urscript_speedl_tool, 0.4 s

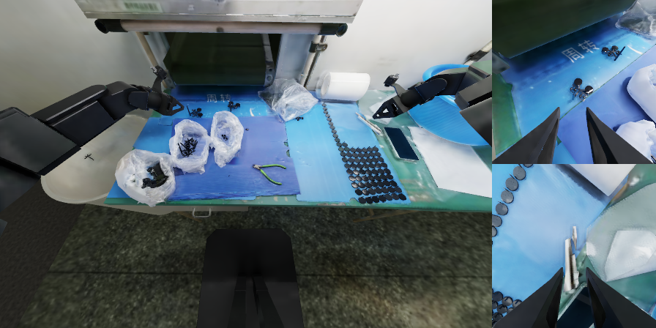R 555 396 461, -16 94 29, 86 -1 51, 35. L -274 367 478, 41 68 61, 83 0 -55, 39. Base. Camera 451, 0 87 49, 100 0 0

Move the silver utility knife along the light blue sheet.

speedl(in_tool([-0.010, -0.008, 0.021, 0.02, -0.03, -0.06]), a=5) # right
rq_move(164) # right
speedl(in_tool([0.014, -0.001, 0.024, 0.02, 0.00, 0.04]), a=5) # left
rq_move(154) # left
set_base([0.000, 0.000, 0.000])
